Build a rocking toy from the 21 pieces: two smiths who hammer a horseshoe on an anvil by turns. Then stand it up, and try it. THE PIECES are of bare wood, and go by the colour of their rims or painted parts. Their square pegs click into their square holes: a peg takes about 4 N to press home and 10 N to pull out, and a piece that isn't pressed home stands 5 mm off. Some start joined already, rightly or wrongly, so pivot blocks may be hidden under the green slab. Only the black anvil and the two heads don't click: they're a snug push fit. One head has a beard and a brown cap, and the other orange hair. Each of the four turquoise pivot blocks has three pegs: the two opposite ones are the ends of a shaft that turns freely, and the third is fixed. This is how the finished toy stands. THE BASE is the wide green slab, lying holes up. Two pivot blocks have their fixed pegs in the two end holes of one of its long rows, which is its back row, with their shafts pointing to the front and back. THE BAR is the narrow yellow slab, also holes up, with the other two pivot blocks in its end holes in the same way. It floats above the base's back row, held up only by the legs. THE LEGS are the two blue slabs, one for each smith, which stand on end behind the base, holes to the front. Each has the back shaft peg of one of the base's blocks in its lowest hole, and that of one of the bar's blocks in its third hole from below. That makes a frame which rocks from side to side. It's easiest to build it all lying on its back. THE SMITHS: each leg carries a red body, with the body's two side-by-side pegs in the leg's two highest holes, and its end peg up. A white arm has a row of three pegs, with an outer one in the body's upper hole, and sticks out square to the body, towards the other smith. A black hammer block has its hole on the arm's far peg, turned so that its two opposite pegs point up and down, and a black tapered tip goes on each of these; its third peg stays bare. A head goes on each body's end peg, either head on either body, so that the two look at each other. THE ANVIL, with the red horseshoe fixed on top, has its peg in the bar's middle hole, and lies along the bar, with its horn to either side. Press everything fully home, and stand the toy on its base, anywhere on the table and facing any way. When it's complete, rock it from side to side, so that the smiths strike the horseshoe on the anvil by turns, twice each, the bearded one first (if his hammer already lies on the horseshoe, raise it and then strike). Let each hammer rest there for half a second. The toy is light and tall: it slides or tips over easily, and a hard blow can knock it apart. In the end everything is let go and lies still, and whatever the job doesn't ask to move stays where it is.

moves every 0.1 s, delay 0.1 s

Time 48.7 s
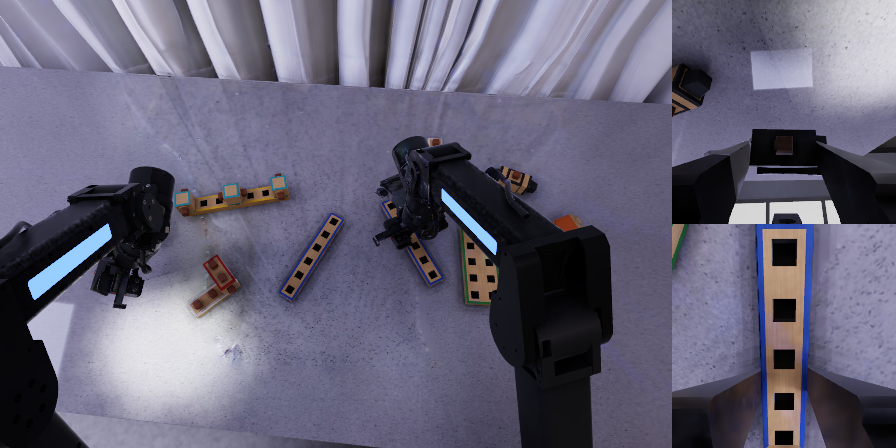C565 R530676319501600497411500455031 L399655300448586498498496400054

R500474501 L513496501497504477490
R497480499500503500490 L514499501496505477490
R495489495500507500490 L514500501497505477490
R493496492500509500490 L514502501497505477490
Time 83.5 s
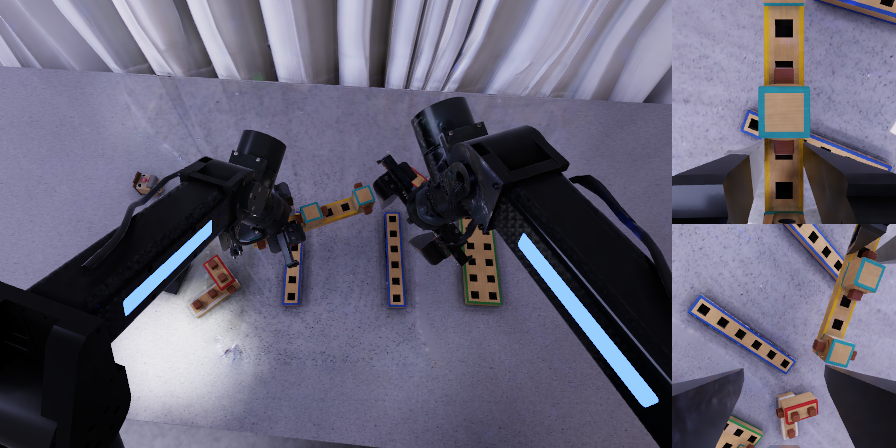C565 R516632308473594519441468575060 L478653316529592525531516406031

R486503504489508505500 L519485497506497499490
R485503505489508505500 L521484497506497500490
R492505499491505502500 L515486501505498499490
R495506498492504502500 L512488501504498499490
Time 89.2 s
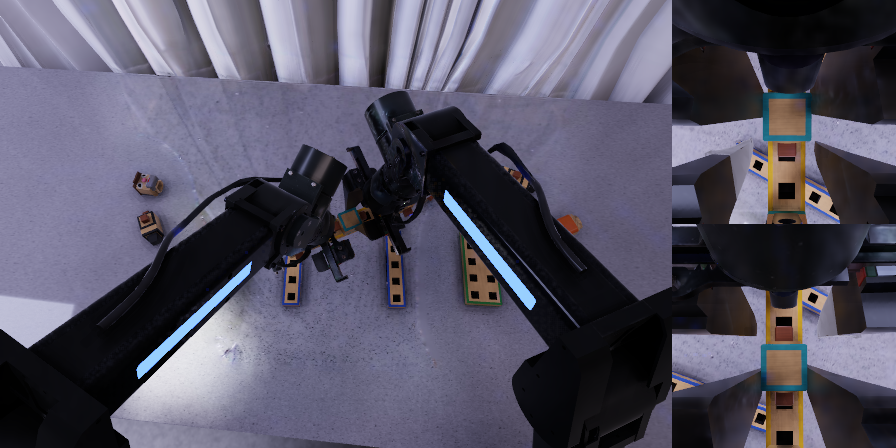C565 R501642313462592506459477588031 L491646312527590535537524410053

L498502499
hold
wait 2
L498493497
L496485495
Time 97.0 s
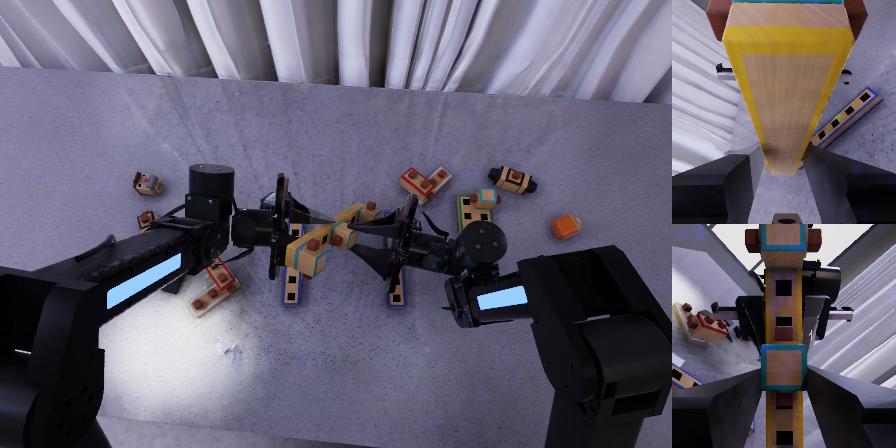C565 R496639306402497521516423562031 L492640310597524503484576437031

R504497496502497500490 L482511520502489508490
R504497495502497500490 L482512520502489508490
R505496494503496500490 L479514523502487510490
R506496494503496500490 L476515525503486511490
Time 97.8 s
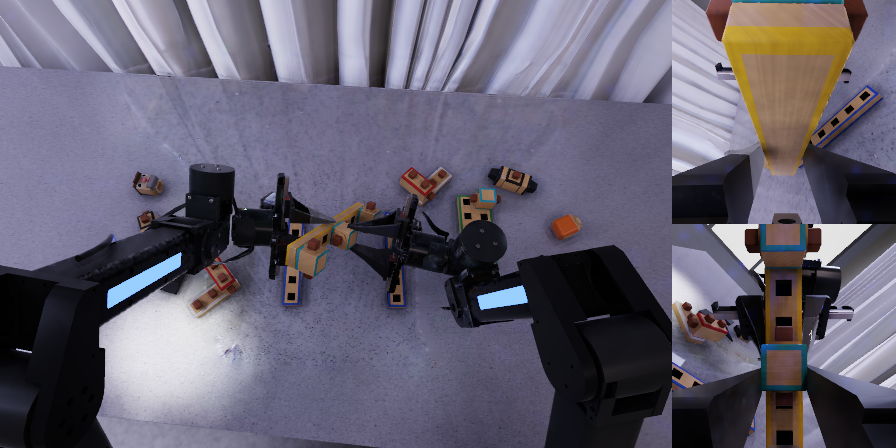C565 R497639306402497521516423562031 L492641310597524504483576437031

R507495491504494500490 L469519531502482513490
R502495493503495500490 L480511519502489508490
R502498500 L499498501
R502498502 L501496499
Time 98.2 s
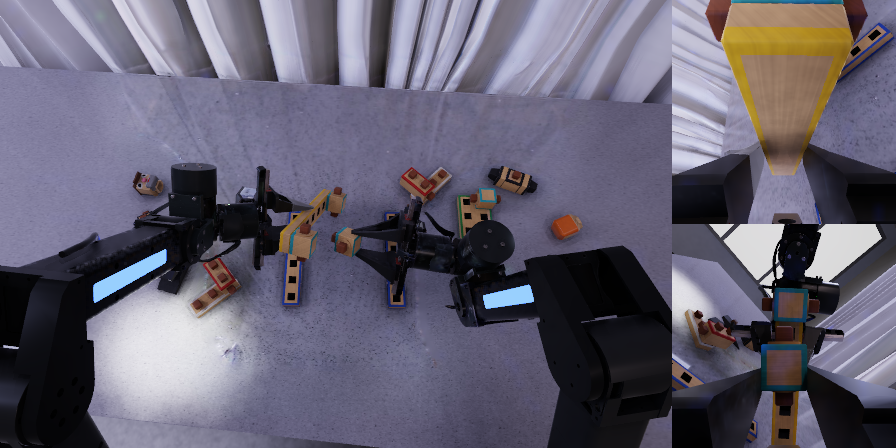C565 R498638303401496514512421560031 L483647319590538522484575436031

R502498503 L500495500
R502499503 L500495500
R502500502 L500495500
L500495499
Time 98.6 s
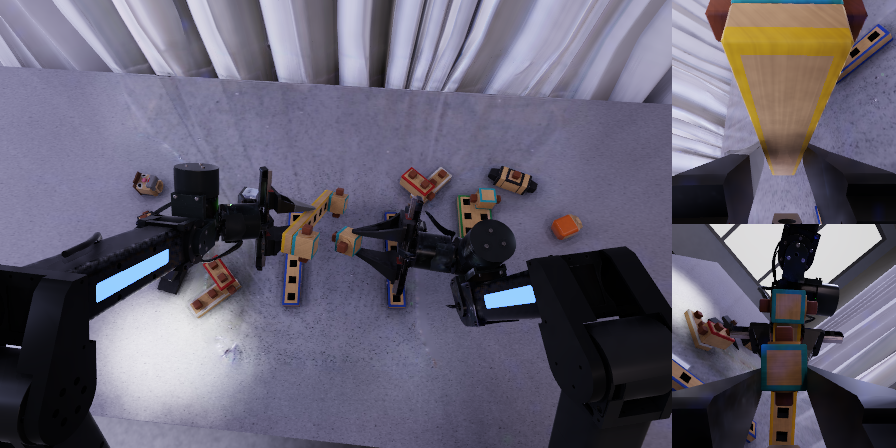C565 R498638304401496515512421560031 L483647319590538522484575436031

L500495499
L501495499
L501496499
L501497500
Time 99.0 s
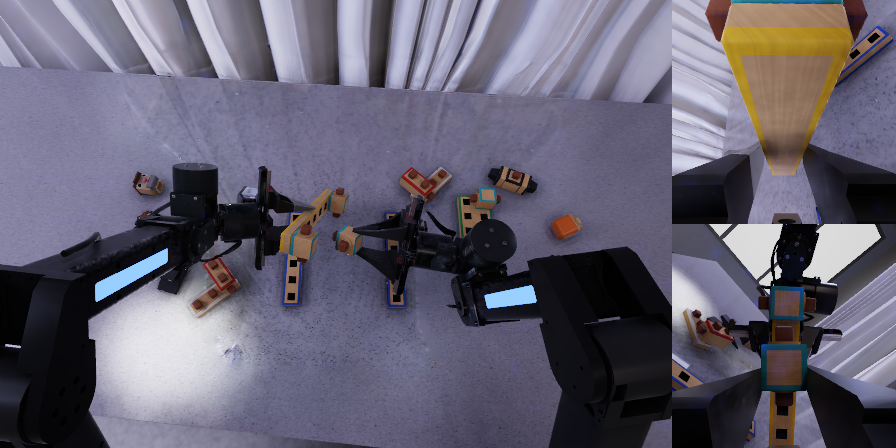C565 R499638304401496515512421560031 L483647319591537521485575436031

L500498500
hold
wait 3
R510504499496502495490 L490494497504502506490
R520507497492504490490 L479489495508505512490
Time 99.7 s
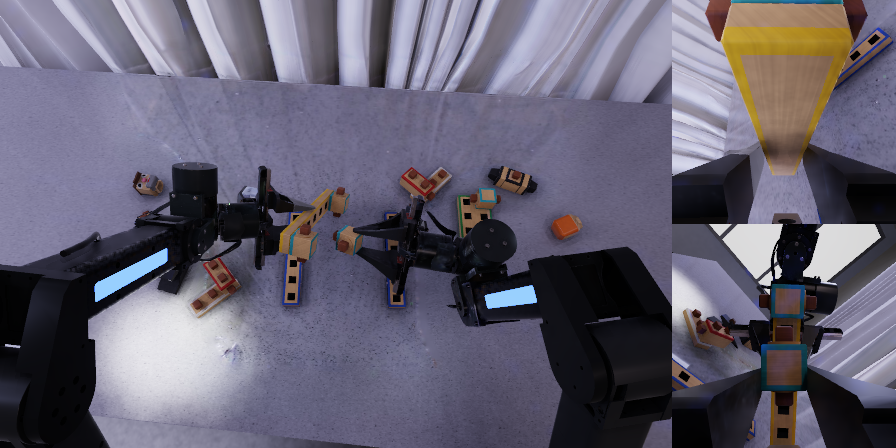C565 R500638304401498516512422561031 L482646319590537521483576438031

R526510496490505488490 L472489494511506517490
R525515494489505487490 L472494491511506518490
R525516493488504487490 L473498489510506518490
R525515493488504487490 L472498490510507518490
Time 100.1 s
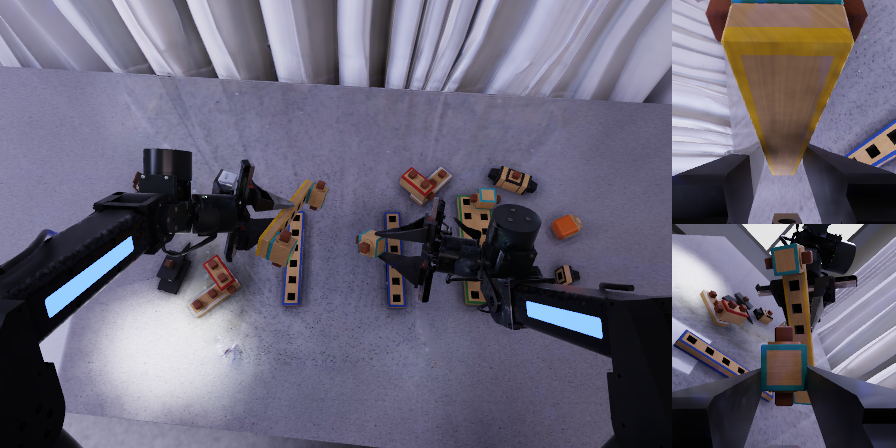C565 R510641302404516523505429571031 L472640317584551521464580452031

R525513493489504487490 L472500491510507518490
R525513492489504486490 L472501490510507518490
R526512492489504487490 L472503490510507518490
R526511493489504487490 L471504491511507518490
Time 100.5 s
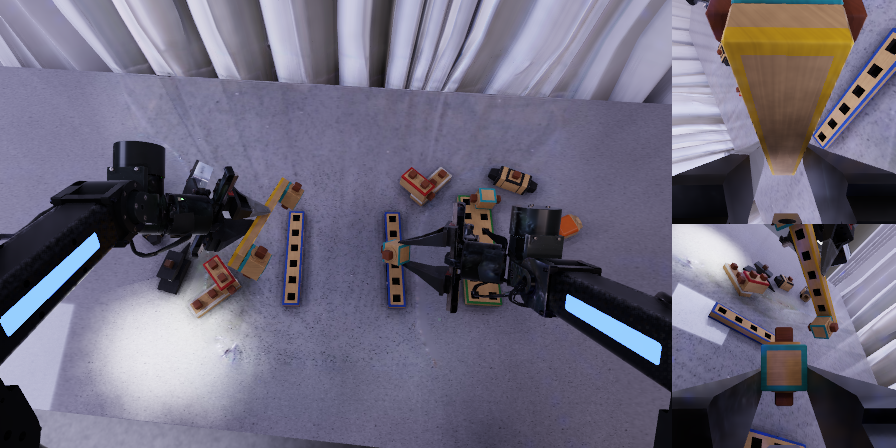C565 R521645300410536526499440580031 L461639315573564523444576468031

R526510493489504487490 L472505492511507518490
R525510493489504487490 L472506491510507518490
R526510492488505488490 L472507491510506518490
R526509493488505488490 L471507492510506518490
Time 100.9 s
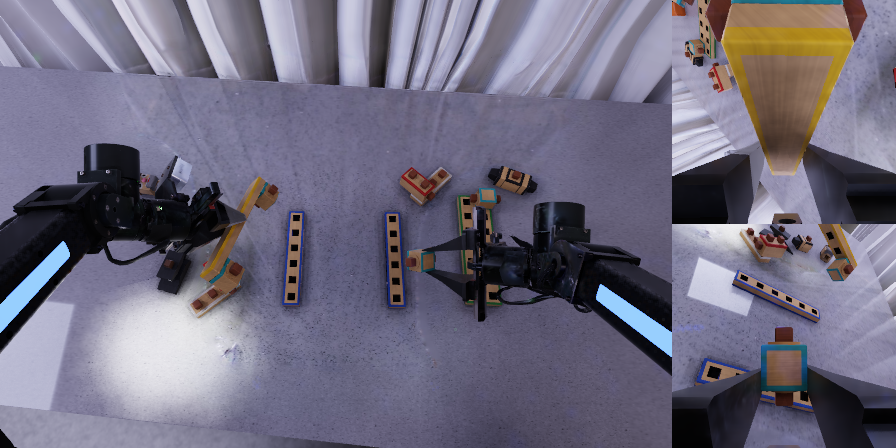C565 R531649298419553525495452588031 L451639313561574528427566485031

R526509493488505487490 L471508493511507518490
R526509493489505487490 L471508494511507518490
R526509492488505487490 L471508494511507518490
R527509493488505488490 L471509494512507518490
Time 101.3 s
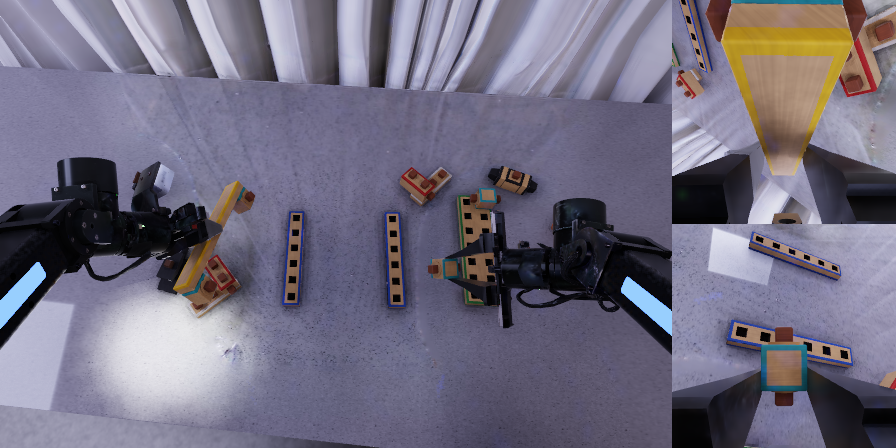C565 R541652295431569521494465594031 L441641311548581535414551500031

R527509493488505488490 L470510494512506518490
R527510492488506487490 L471511495512506518490
R526510492487506487490 L471513496512506518490
R526510492487506487490 L471515496512507518490
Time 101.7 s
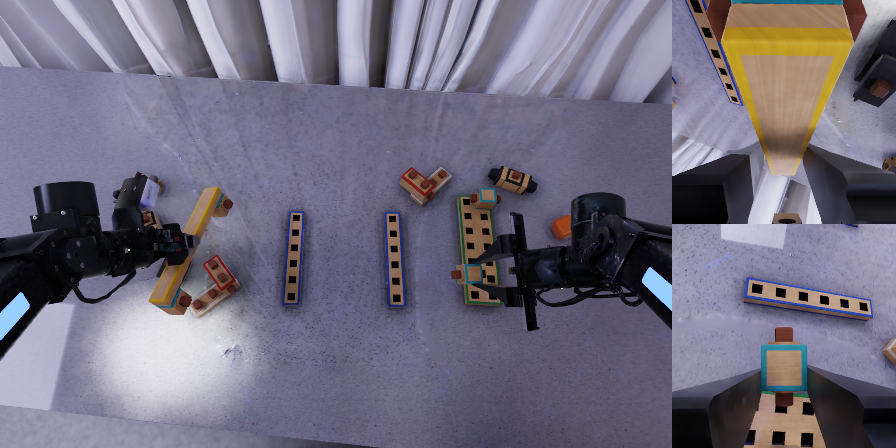C565 R552655293445582516495478597031 L431645308535583544406532514031

R527510491487506488490 L470517497512507518490
R525509491488506489490 L473516498511506517490
R517507493491505492490 L480510500508504512490
R511507495492503494490 L486509500506503509490
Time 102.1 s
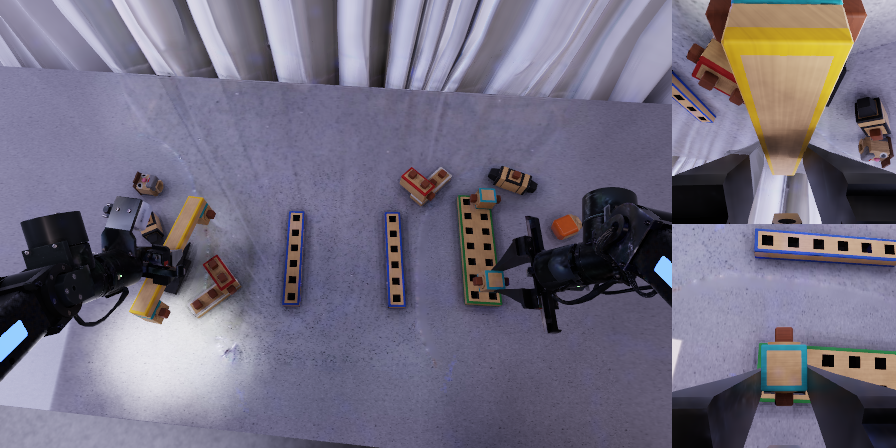C565 R561658291458590509499490600031 L422651306524582553404512524031

R509508496494503496490 L488511500505502507490
R508508495494503496490 L490513499504501506490
R507507496495503497490 L491511500503501505490
R505506496495502498490 L492508500502500505490
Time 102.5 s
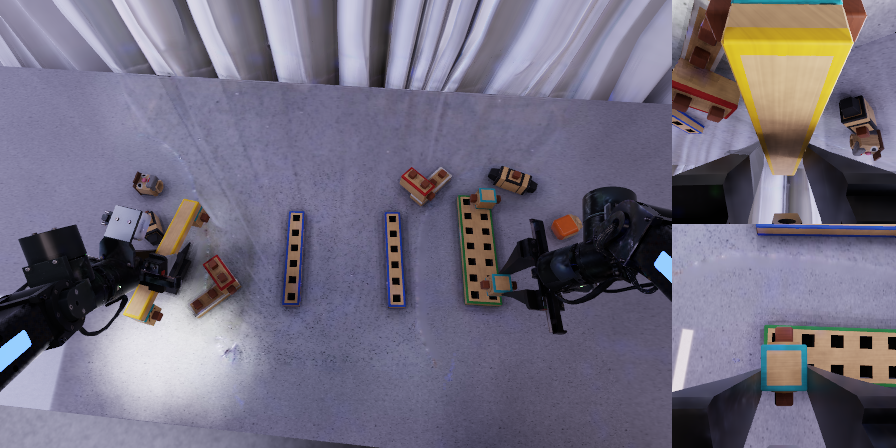C565 R564660290462592505501495600031 L419655306520580557404504528031

R505505497496502498490 L493507499502500504490
R504504497496502498490 L494507499501500503490
R502505497497502499490 L496508499
R501507498 L497509500
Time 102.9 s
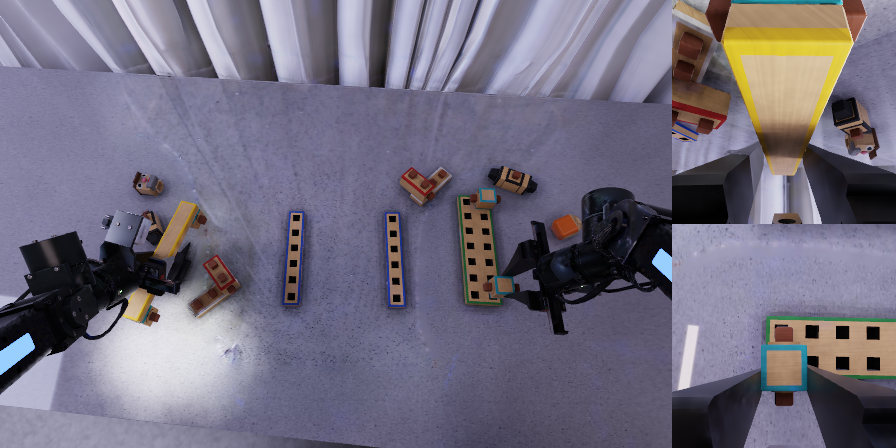C565 R565662290464593504502497600031 L417656306518579559404500529031

R501508498 L498508499
R501505498 L498505499
R500502498 L499503499
R500502498 L499503499
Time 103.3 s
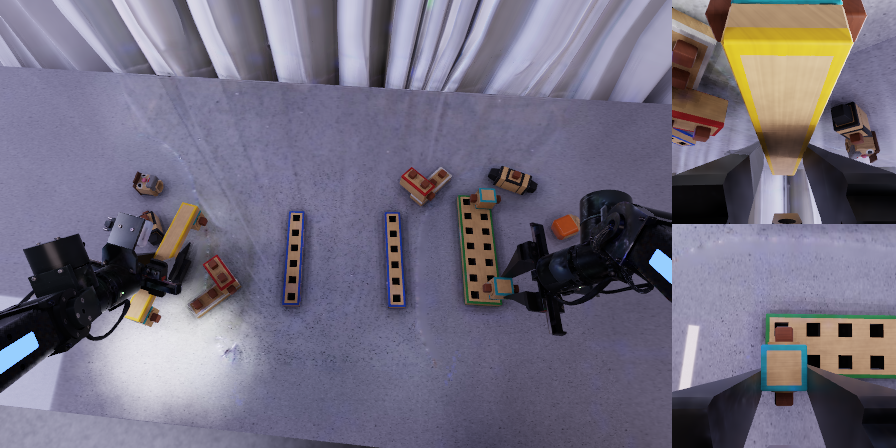C565 R565663290464593503502497600031 L417658306518579559404500529031

R500502498 L499503499
R500502498 L499503499
R500501498 L499502499
L499502499
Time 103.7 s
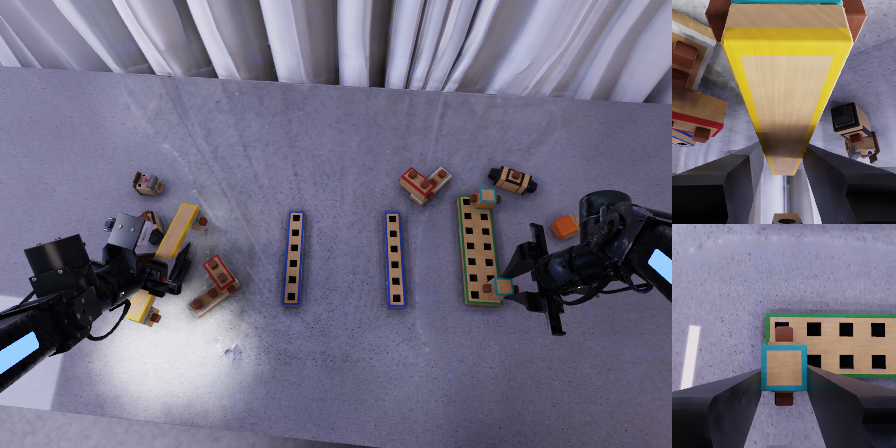C565 R565663290464593503503498600031 L417658306518579559404500529031

hold
hold
hold
hold
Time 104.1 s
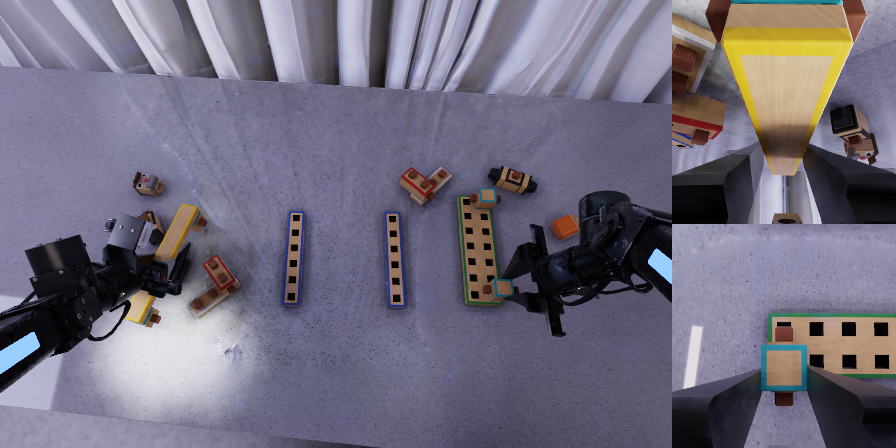C565 R565664289464593502503499600031 L417659306517579558404499529031

R500503500
R499506500
R500506501
R500504501
R500502501
hold
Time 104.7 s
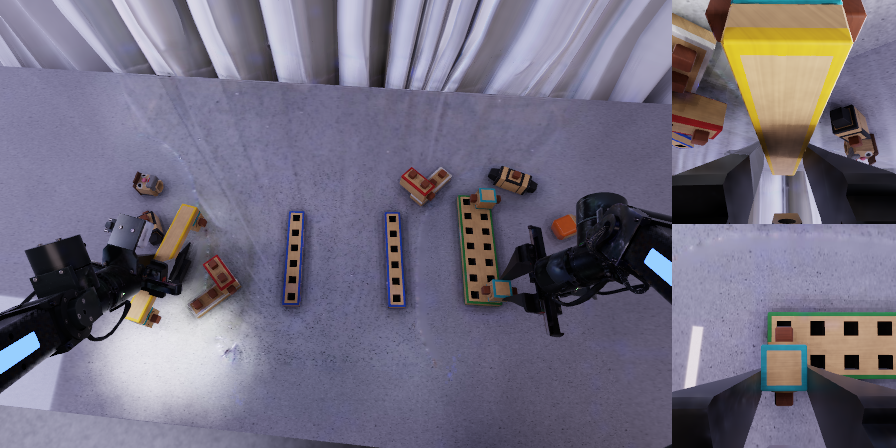C565 R565665289464593502503499600031 L417659306517579558404500529031

R499502500
R499502500
R500502500
hold
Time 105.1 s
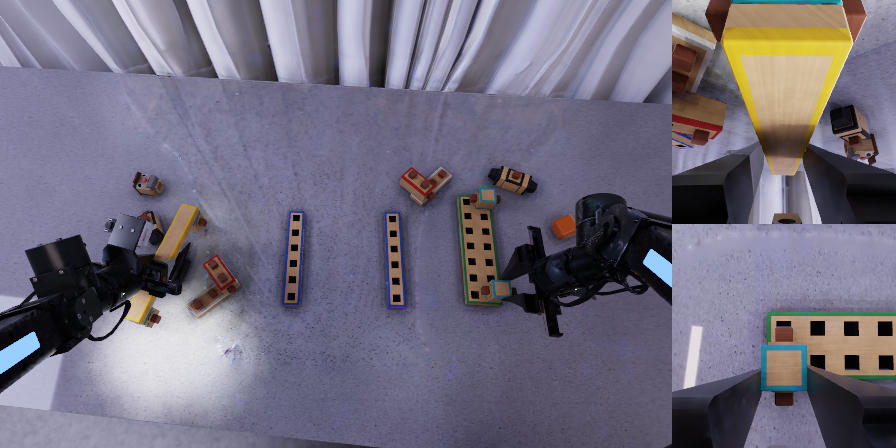C565 R565666289464593502503499600031 L417659306517579558404500529031

R500502500
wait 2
R500502500
R501503499
R502503498499500499490
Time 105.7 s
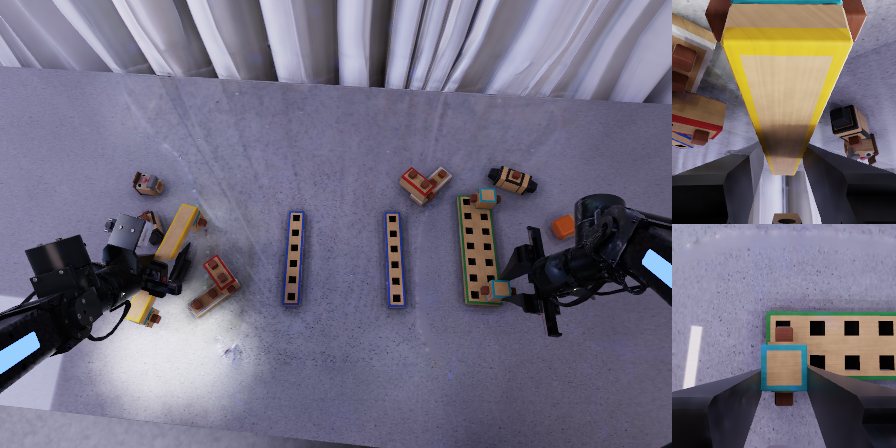C565 R565666289464593502503499600031 L417659306517579558404500529031

R502502499
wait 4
R500502500
R499504500501500501490
R500506499501500500490
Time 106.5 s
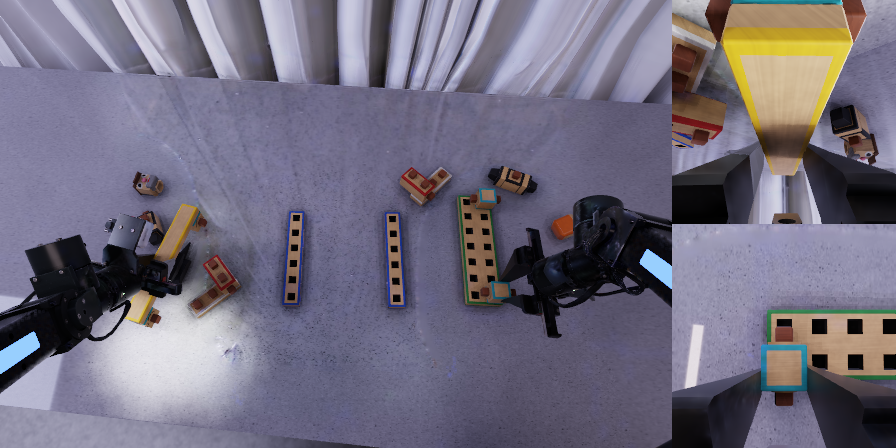C565 R566668289465593502503499600031 L417659306517579558404500529031

R501507499500500499490
R502506499
R504508497498500498490
R505509495497500496490
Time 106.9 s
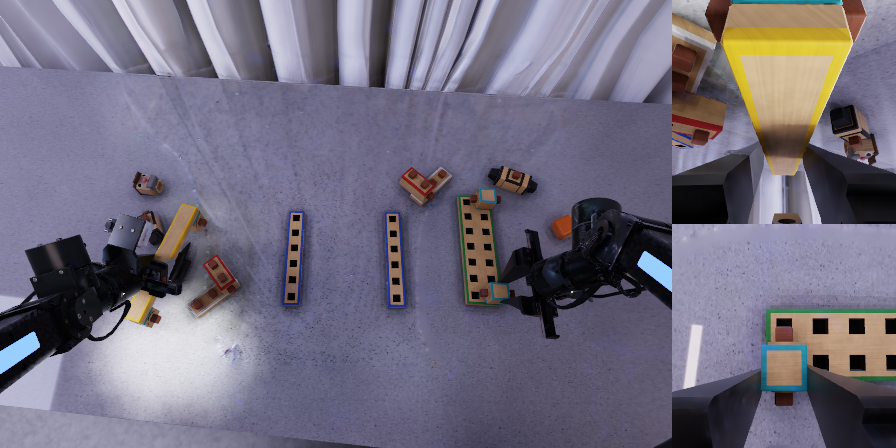C565 R566669289464593502503499600031 L417659306517579558404500529031

R506508495498499496490
R505506496498499496490
R505506495498500496490
R505506495498500496490
R505506496498500496490
R505506496498499496490
R505506495498499496490
R505506495498500496490
R505506496498500496490
R503503498499500498490
R500500500500500500490
R500500500500500500524
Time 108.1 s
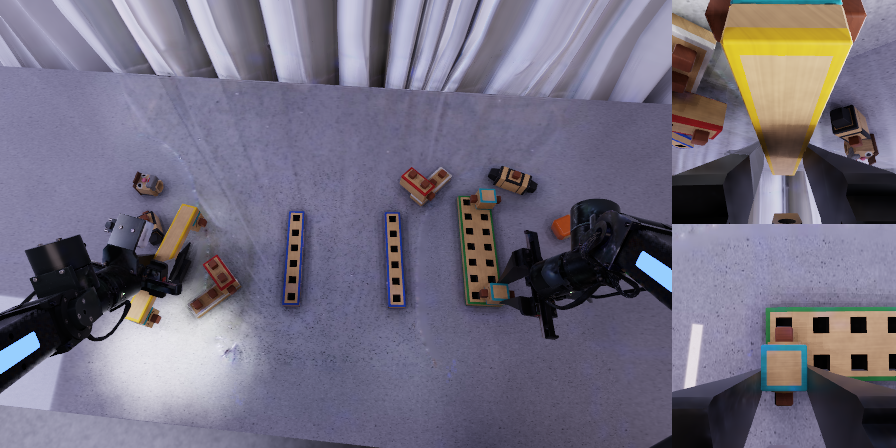C565 R566669289465594502503499600031 L417659306517579558404500529031

R500500500500500500524
R500500500500500500517
hold
hold
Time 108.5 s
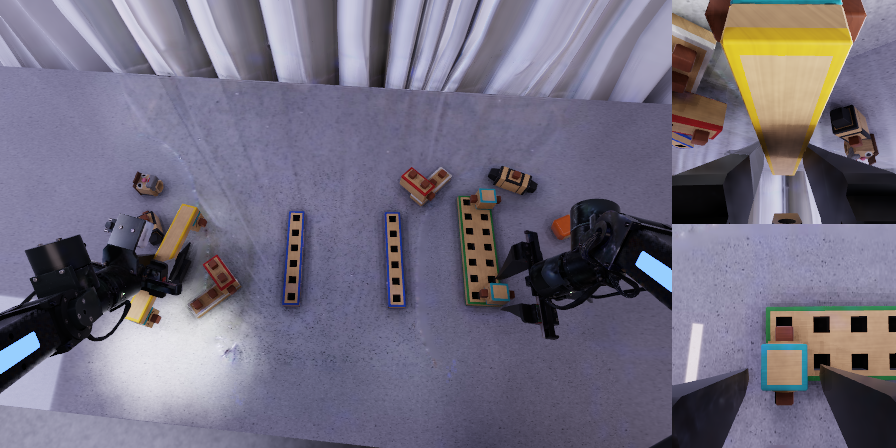C565 R566669289465594502503500600053 L417659306517579558404500529031

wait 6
L500503501501499499490
L500505502
L500504501
L500501501
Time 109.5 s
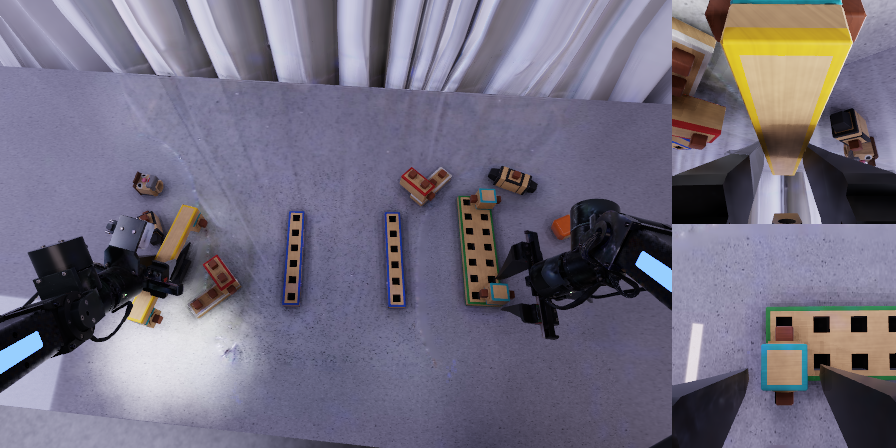C565 R566669289465594502503500600053 L417660306517579559404500528031

L500501501
hold
L500501500
hold
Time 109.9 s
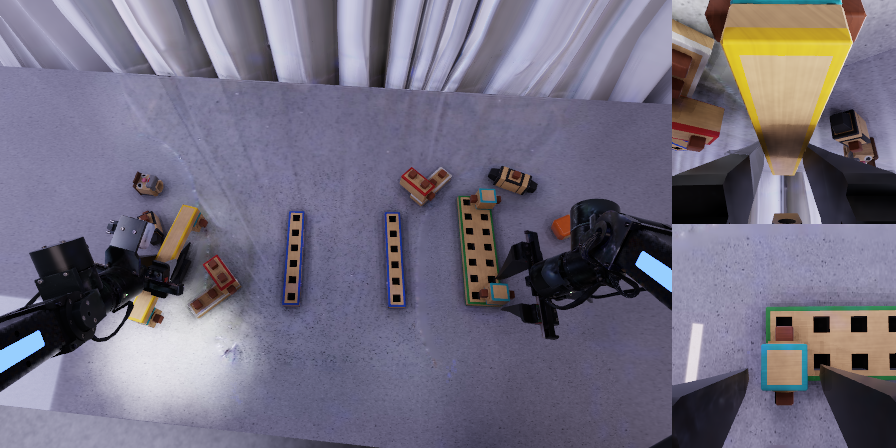C565 R566669289465594502503500600053 L417660306517579559404500528031

L500501500
L501501500
L501501500
L500501500
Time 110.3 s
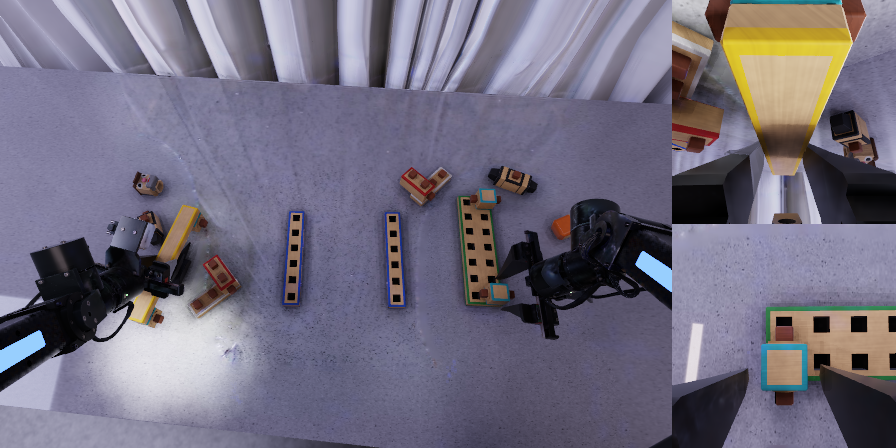C565 R566669289465594502503500600053 L417661306517579559404500528031

L500501500
L501501500
L501502499
L501503498499500499490
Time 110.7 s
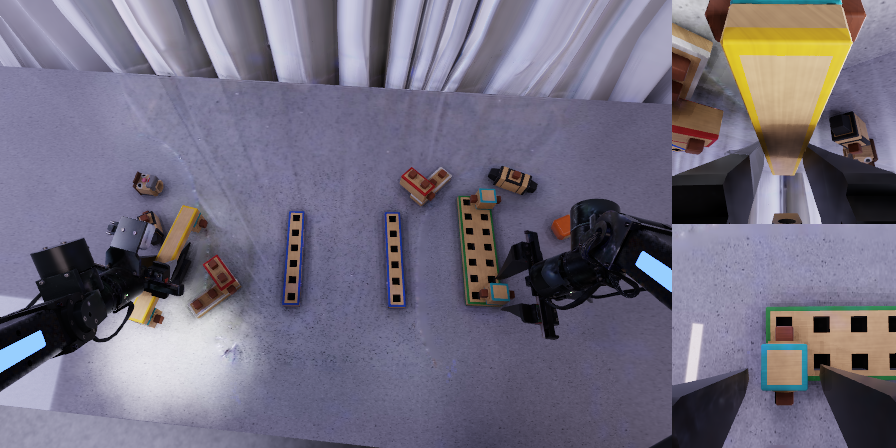C565 R566669289465594502503500600053 L417661306517579559404500528031

L501502499
L500501499
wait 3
L500503500500500500490
L500505502501500500490
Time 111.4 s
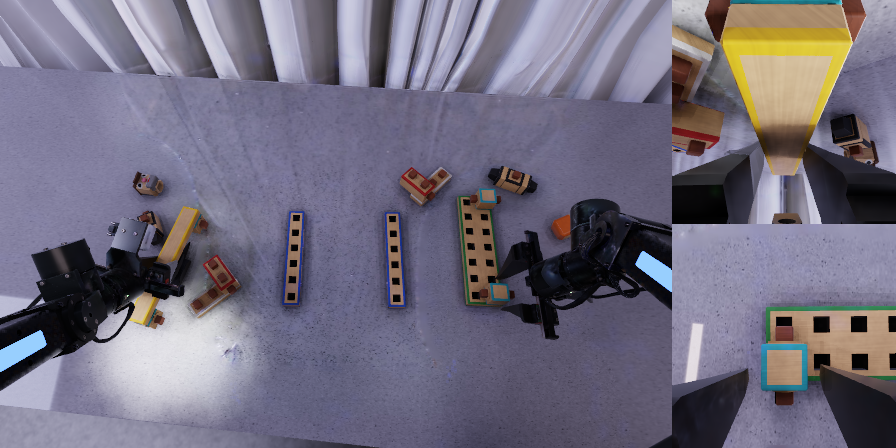C565 R566669289465594502503500600053 L417662306517579559404501528031

L500509498499499500490
L500510495498499500490
L499513492496499501490
L499514489494498501490
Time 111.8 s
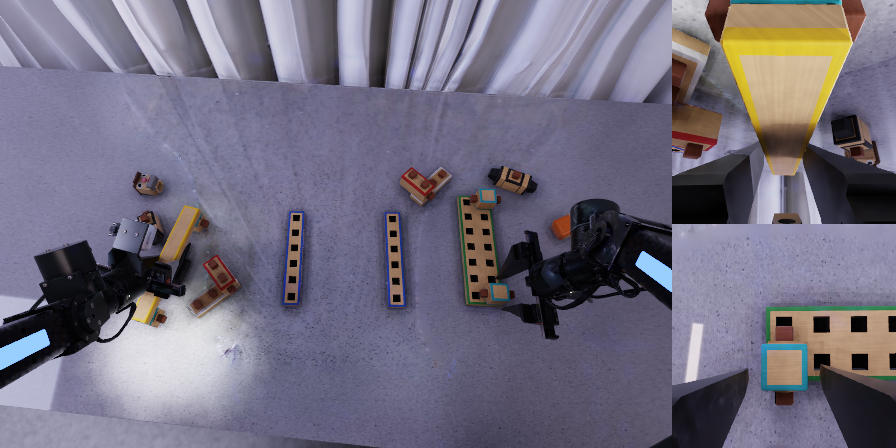C565 R566669289465594502503500600053 L417664306518578560404501527031

L499513488493498501490
L500514487493498501490
L500515485492498501490
L500517483491498501490
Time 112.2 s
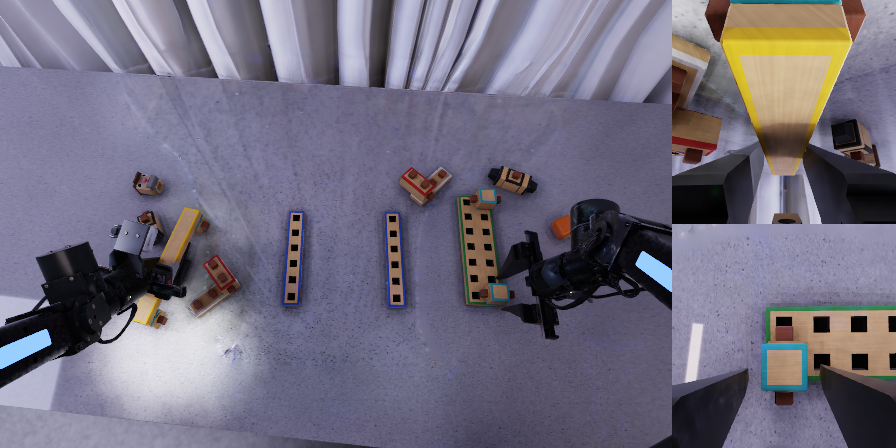C565 R566669289465594502503500600053 L417664306518578560404501527031

L500517483490498501490
L499517483491498501490
L499517483491498501490
L500517483491498501490
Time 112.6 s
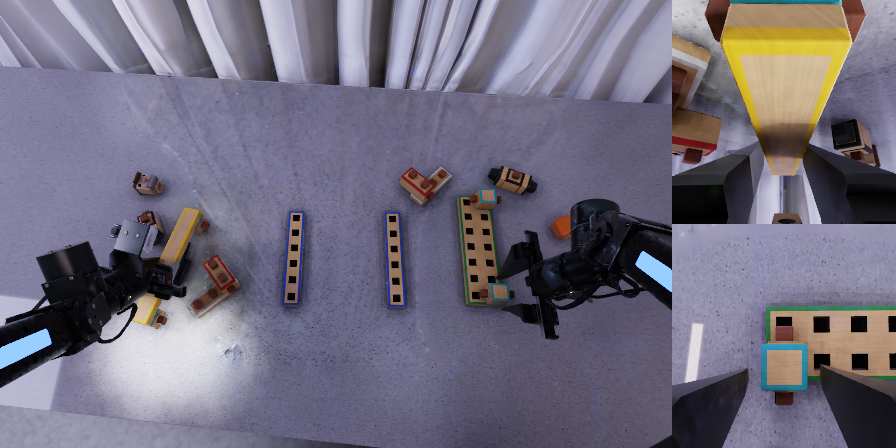C565 R566669289465594502503500600053 L417664306518578560404501527031

L500517483491498500490
L500517483491498500490
L500517483491498501490
L500517483491498501490
L500517483491498501490
R503493500 L500504491495499500490
R505485500 L500491499499500500490
R505486500 L500490500
R506480499 L499484502
R509474498 L499477502
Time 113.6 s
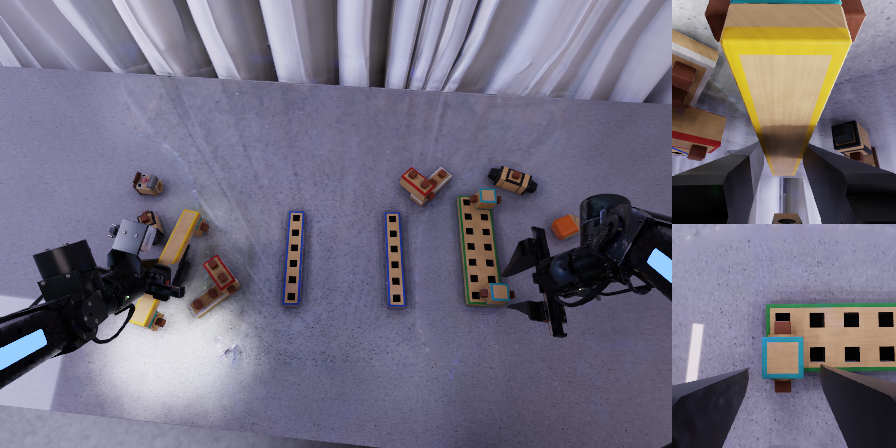C565 R568665289465594501504500600053 L417661305518580557404502527031

R507480499 L507473507504506506490
R502492499 L514472512507511510490
R499499498 L519474515508515513490
L520475515509515514490
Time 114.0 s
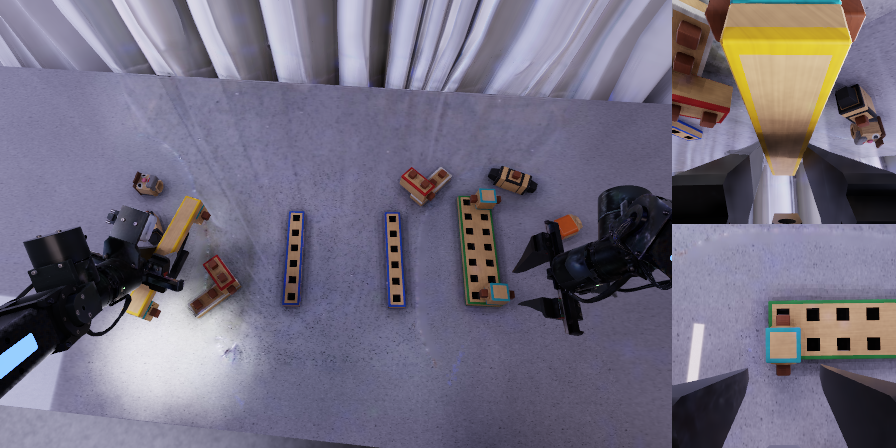C565 R570660289465594502504500600053 L422652309518577561408492538031

L519477514509514515490
L520478514509514515490
L520480515510515515490
L521481514511515515490
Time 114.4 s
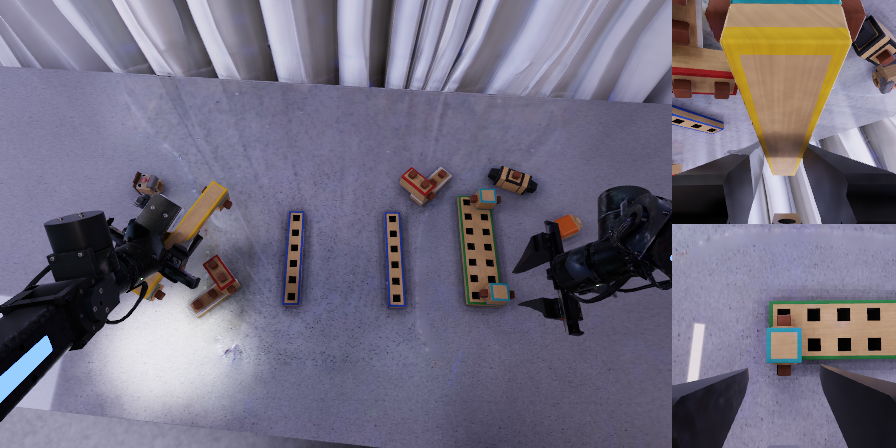C565 R569660289465594502504500600053 L431645312518574565419474553031

L523483514512514515490
L524483514512514515490
L524485512512513514490
L524486511513513514490
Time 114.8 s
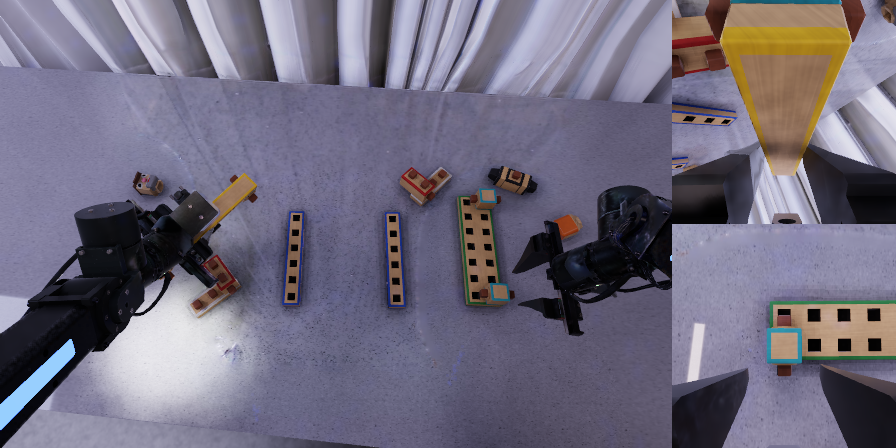C565 R569660289465594502504500600053 L442641315520569570436455562031

L526487510514513514490
L527488509514513514490
R489489502500499499477 L525489508513512513490
R479479505499498498477 L521490507512510511490
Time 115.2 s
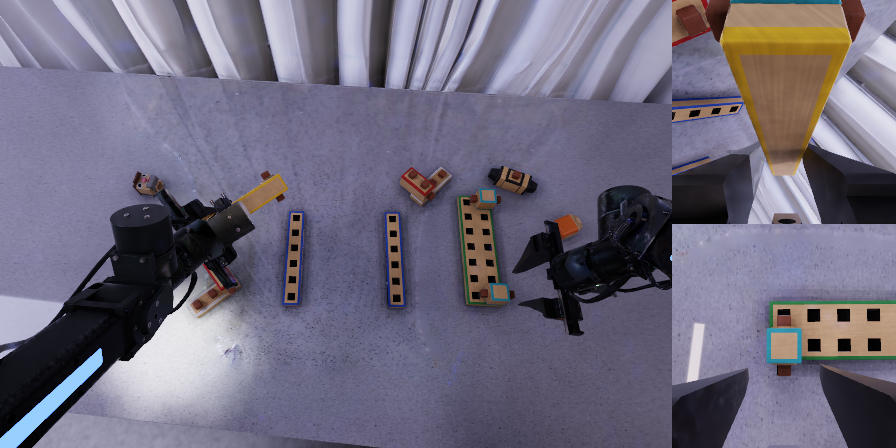C565 R568659289465594501503500600044 L453639317523562575456437565031

R477475506499498498486 L518492505511508509490
R476478505498499498500 L518493504511507509490
R474479504497499498500 L520492504511508510490
R474481505498498498500 L519492503511507509490
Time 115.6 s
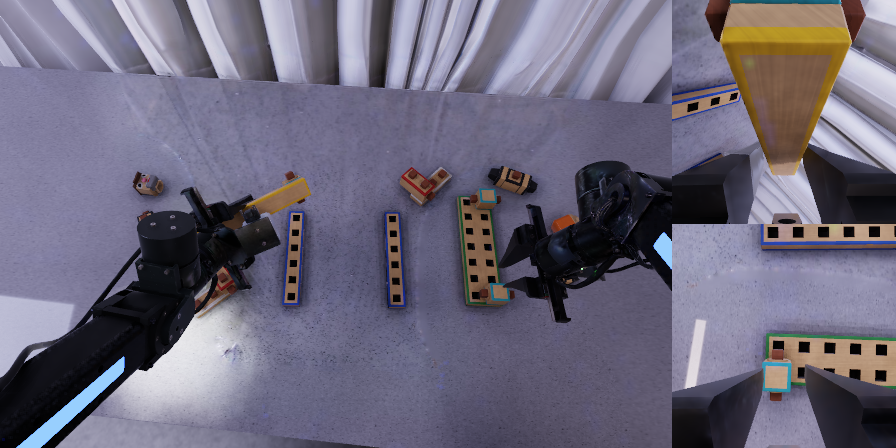C565 R558649292467594499498500600030 L461638316526556579471427562031

R473483505498498497500 L520492502511507508490
R471485506498499497500 L521493501512508509490
R471487506498499497500 L520493501511507508490
R471491506497499497500 L520494500512507508490
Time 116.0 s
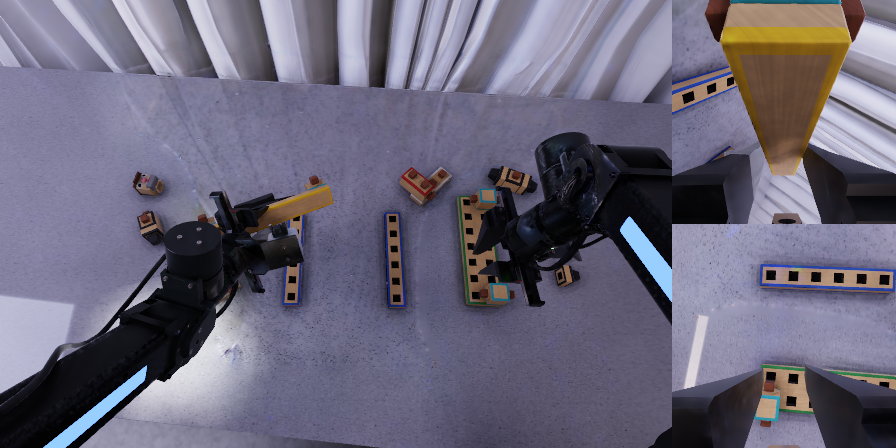C565 R546642295469595497493501600030 L470638315531550581485418556031

R470493507497498497500 L521495499513507508490
R470494507497498497500 L520495499512507508490
R470495507497498497500 L520496498513506507490
R468497507497498496500 L522498496514506507490
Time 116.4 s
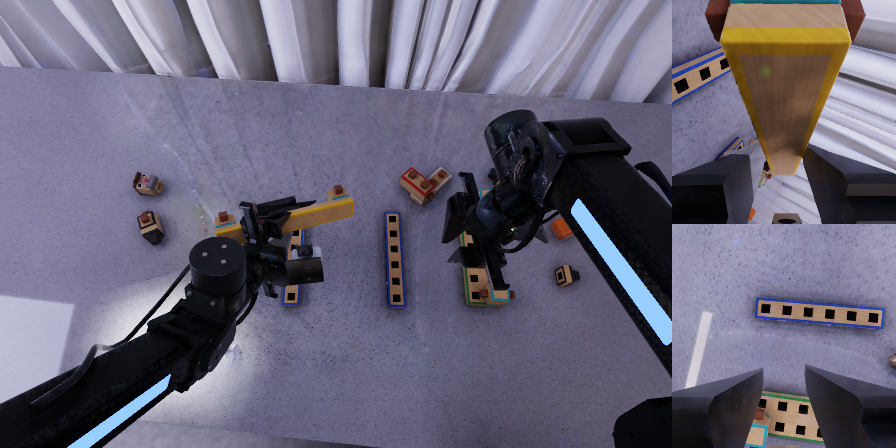C565 R534639298472596494489503599030 L478639313535542583498411546031

R470498506497498496500 L521499495513506507490
R469502507497498496500 L521499495513506507490
R470505507498499496500 L520501494514506506490
R472507506498499497500 L519503494513505506490
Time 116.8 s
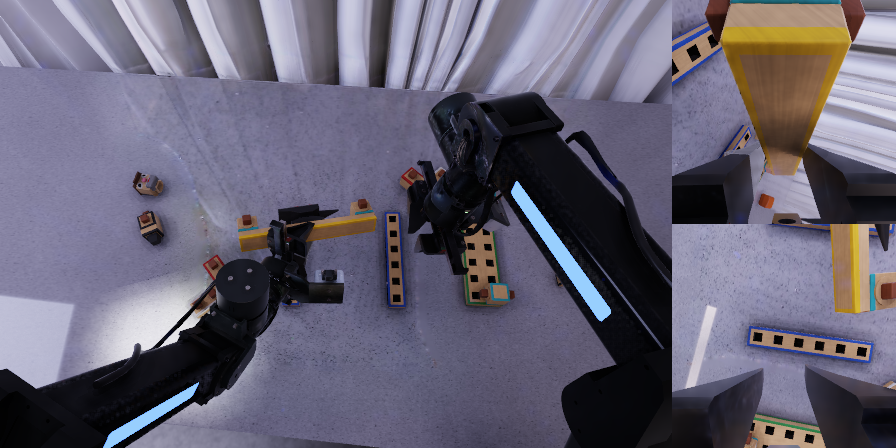C565 R520638302476597491484506599030 L487643308541535584510407534031

R484505504498500497500 L511498498510503503490
R489507504498500497500 L508497498509501502490
R489510504498500497500 L508500497509501502490
R487511504 L509502496508502502490
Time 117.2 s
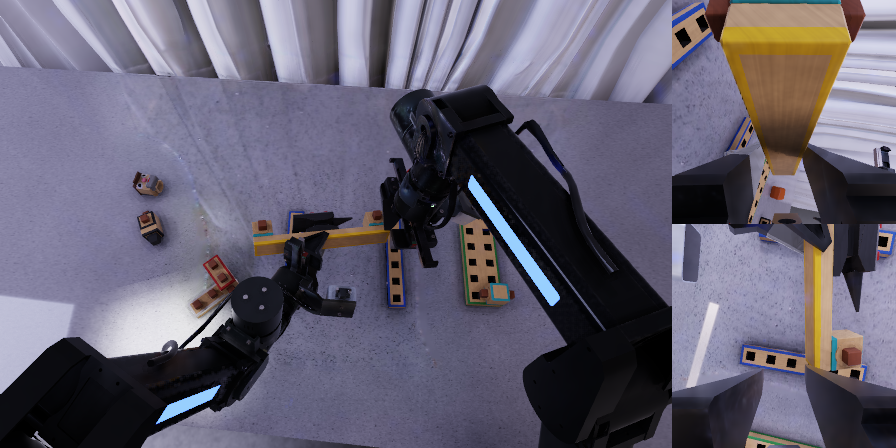C565 R514640304478597489482507598030 L491646306543530585516405525031

R490509503499500498500 L508499497507502502490
R493507503 L505497498507501501490
R494507502499500498500 L504498498506500501490
R495507502 L504499498505500501490
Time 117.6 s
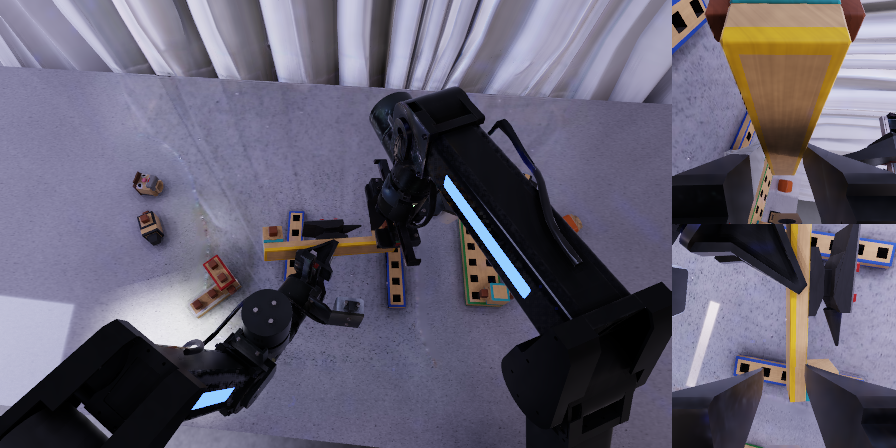C565 R510641304479597488481507598030 L495648304547526584519404519031

R495507502499500498500 L503498499505500501490
R495507502 L503498499505500500490
R496506502 L502498499504499500490
R499505501 L500496500504499500490
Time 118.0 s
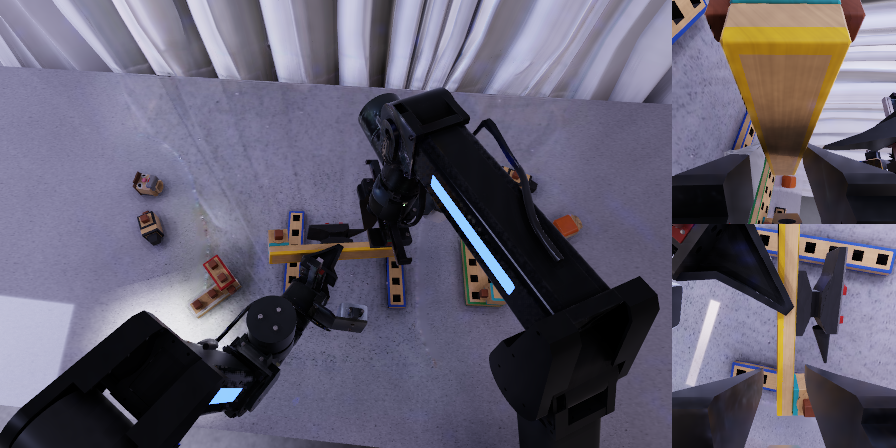C565 R507643305479597488480508598030 L496649303548525584521404516031

R501504501 L498495501503498500490
R502504501 L498495501502498499490
R502504501 L498495501
R502504500 L498495501
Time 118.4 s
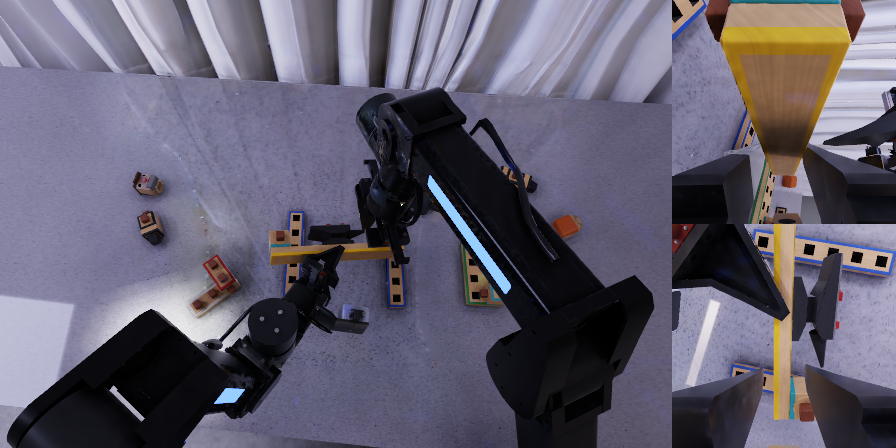C565 R507643305480597488480508598030 L496649303548524585521404515031

R502503500 L499496501
R501502500 L499496501
L500498501
hold
